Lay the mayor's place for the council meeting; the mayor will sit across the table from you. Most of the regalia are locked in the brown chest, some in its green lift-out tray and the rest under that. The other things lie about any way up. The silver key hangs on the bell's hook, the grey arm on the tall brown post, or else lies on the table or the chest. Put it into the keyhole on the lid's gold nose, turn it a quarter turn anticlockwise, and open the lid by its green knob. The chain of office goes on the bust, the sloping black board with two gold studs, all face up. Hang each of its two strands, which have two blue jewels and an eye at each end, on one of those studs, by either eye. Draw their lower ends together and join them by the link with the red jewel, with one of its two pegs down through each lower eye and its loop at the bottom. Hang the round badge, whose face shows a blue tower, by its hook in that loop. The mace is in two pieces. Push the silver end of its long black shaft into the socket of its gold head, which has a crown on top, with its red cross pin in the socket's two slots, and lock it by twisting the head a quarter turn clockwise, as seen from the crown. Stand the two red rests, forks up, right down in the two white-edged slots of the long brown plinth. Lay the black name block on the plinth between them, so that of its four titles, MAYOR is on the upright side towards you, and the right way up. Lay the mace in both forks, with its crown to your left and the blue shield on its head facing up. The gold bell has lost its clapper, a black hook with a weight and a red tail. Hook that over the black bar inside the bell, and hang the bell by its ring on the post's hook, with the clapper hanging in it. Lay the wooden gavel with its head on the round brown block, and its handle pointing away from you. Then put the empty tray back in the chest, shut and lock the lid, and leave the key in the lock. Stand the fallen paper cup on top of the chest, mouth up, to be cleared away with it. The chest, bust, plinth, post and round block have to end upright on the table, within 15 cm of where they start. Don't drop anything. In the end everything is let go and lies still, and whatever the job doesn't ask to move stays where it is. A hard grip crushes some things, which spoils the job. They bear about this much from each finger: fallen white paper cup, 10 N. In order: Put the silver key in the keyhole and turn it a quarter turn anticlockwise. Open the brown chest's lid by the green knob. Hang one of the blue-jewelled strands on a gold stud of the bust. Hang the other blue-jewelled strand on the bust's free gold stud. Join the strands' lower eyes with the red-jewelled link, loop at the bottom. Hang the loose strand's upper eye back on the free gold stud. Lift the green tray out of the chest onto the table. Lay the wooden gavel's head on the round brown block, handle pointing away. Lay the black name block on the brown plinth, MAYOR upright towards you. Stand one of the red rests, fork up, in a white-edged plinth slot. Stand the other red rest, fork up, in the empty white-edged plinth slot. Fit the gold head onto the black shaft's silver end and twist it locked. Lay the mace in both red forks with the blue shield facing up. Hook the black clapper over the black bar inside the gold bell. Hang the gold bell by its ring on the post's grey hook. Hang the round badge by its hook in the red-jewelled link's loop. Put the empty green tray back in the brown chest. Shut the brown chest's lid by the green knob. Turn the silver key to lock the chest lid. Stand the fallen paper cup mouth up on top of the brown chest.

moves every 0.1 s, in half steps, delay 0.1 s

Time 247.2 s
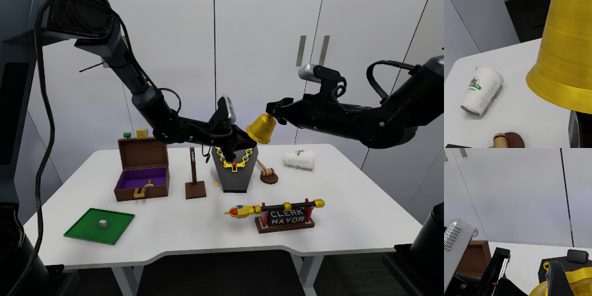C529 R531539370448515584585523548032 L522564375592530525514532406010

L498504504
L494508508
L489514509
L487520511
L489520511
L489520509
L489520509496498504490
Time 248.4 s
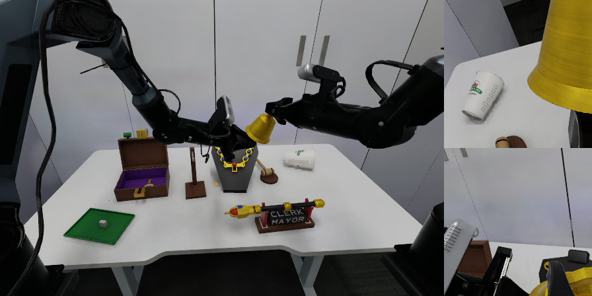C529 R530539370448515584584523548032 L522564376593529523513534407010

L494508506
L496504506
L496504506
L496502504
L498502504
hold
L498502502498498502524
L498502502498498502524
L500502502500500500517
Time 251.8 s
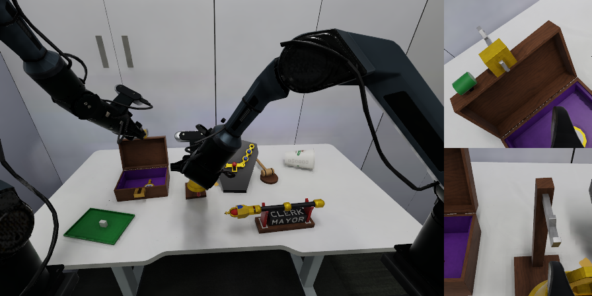C529 R481586383484550585598502517032 L435567397513566574587529459033

R485508519 L372520404464436494500
R490504503 L387522387463434488500
R486506497 L399522376461432484500
R486504497 L422522359461430476500
R488504497 L443522348460430470500
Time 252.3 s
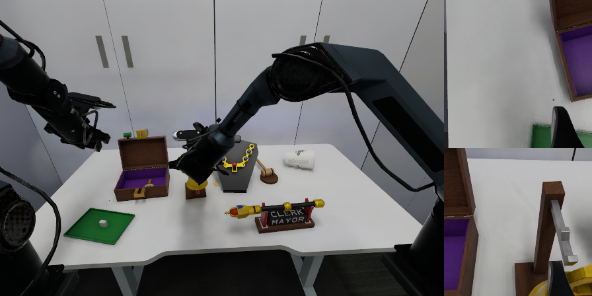C529 R479589388486552584599501516032 L406571376483583553598519502033

R492502498 L476520340460432462500
L500518338461432456500
L513512389472456466500
L514508439483478481500
L509502477492494494500
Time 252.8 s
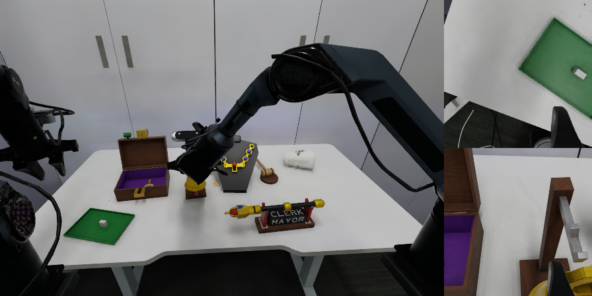C529 R478589387484553583598501517032 L401573348487596525590502543033

L507500488
L507500490
L505500490
L505502490
L502502494
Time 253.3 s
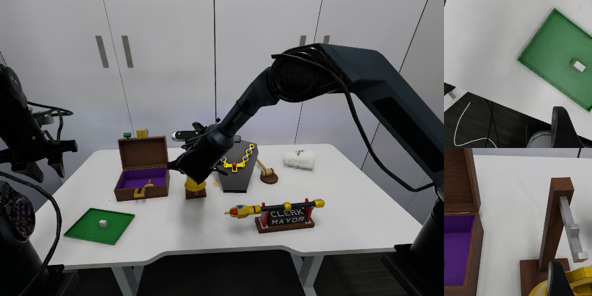C529 R478589387484553583598501517032 L402573347488597523590501545033

hold
hold
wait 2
R498500506
R497500514500498498490
R495500522
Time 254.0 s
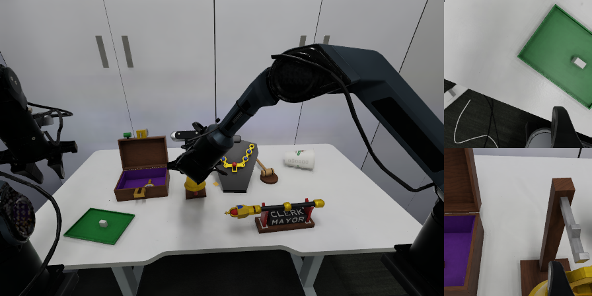C529 R477589387484553583598501518032 L402574346488597522589501545033

R496500528
R498500532
R500500532
R501508520
R501516510
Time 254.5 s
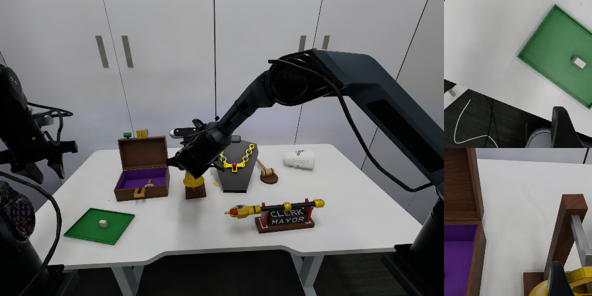C529 R476589392483553583598500519032 L402574346488597522589501545033

R502514504
R502508502
hold
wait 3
R500500502500500502517 L501502514500504500500
R500500502500500502517 L502506530
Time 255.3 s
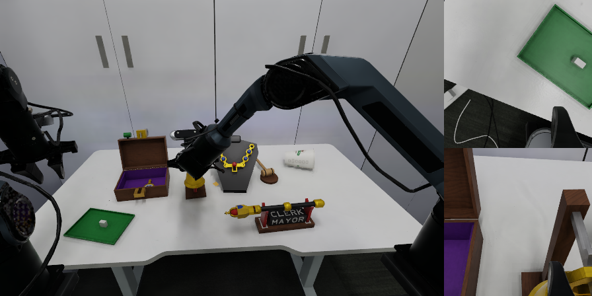C529 R476591393484553583598500519032 L402574346488597522589501545033

R500500502500500502514 L510520573500510498500
L513534609498514498500
L524546628500516500507
L532554630500516500507
R503496486 L543564621500516500506
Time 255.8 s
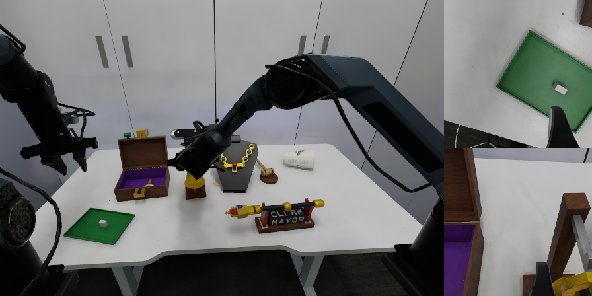C529 R476590393483553583598501519048 L405578360491597521593501537036

R504490474 L551570615500516500500
R512470461 L560576606500516500506
R517450449 L566580598502514500505
R538420496501502510500 L573586587502514500500
R559400550501504518500 L577590579502514498500
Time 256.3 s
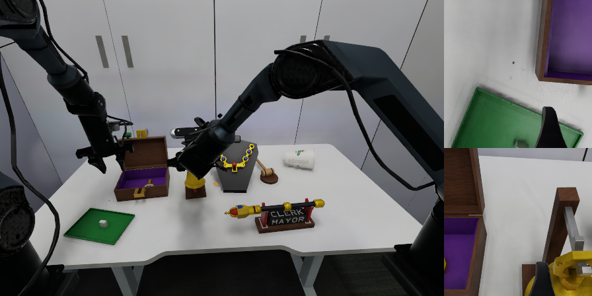C529 R477588389482554583598500521048 L416593383494598520597501526046

R583398585499504522500 L584594569500514498500
R596402598499502522500 L586596561500514498500
R609422587495498518500 L558564540502510500500
R616436575493496514500 L527532522
R631452558490498507500 L505510512
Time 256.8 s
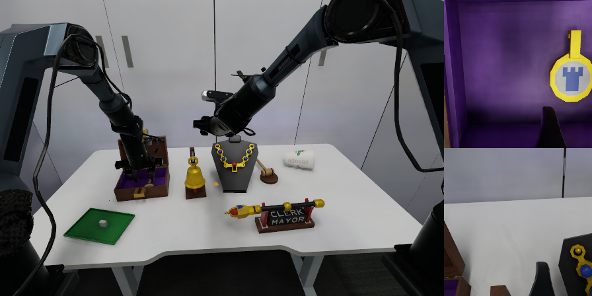C529 R496566405476551582597516518048 L433612395496598519599501515046

R639464546488498505500 L499502510
R649476525486500501500 L497502510
R654486511482502501500 L498504506
R655494489480504497500 L498502504
R654498477478506497500
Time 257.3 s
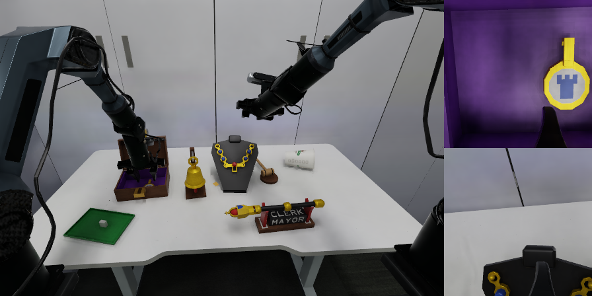C529 R527559414476558578597521515048 L434613397496598520599501514046

R651504459476508495500
R647508447474510494500
R644512431472512492500
R639514420473512490500
R632520408471514490500
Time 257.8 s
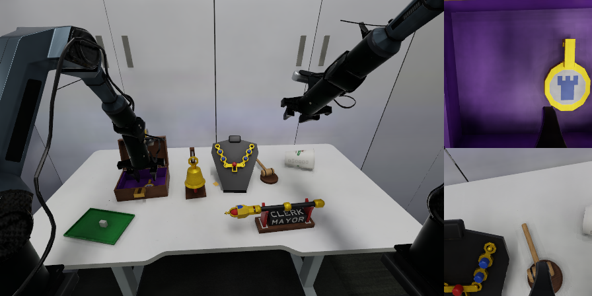C529 R559560405484572568598519503048 L434613397496598520599501514046

R626526399469518490500
R619532389467520490500
R613536383465522490500
R604540376462522492500
R596546370460524494500
